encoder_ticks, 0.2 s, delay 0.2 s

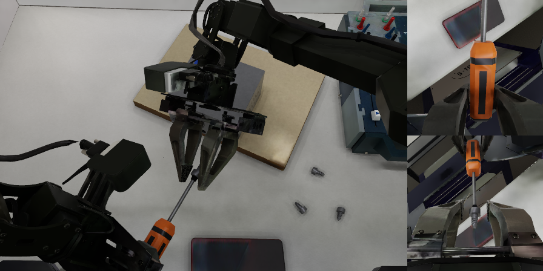R joints 35 26 1 45 106 -105, 186 23 235, -84 23 -49, 46 78 -42, 29. L joints -55 -38 53 -19 59 -22, 69 86 233, -6 -40 -91, -46 -80 38, 24. Camera 22 -6 677, 44 4 -89, 2 -100 -4
2444,2339,2063,2555,3250,850,29,1420,1611,2656,1834,2716,1801,24

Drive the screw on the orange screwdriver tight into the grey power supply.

2380,2386,1952,2521,3297,858,30,1420,1611,2656,1834,2716,1801,0
